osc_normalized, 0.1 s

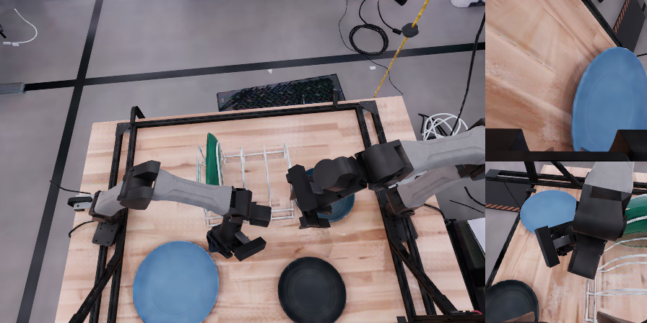R -71 -134 258, -16 72 -67, 98 21 -1, 74. L -113 108 53, -56 28 -78, -44 69 56, 32. Camera -298 -56 1028, 43 7 -90, 0 -100 -8

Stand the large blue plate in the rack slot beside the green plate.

[0.000, 0.000, 0.000, 0.000, 0.000, 0.000, -1.00, 0.000, 0.000, 0.000, 0.000, 0.000, 0.000, 0.14]
